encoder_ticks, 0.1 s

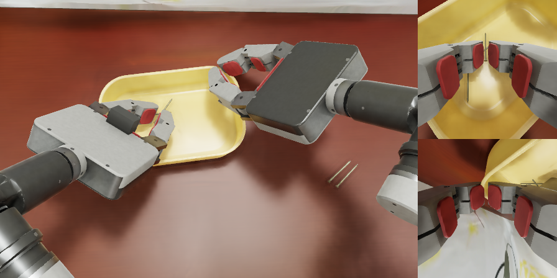R joints -45 114 -144 43 18 -45 7, 633 53 58, 47 52 -71, -74 67 0, 9. L joints -115 -83 141 -100 -13 73 -21, 569 166 19, 49 -36 -80, -59 -81 0, 17. Camera 313 112 769, 27 -5 -96, -6 -100 3
1540,3347,406,2541,2249,1540,2131,9,745,1107,3653,914,1902,2883,1806,17

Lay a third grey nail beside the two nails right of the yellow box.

1540,3347,406,2541,2249,1540,2131,9,743,1106,3653,919,1902,2884,1806,17
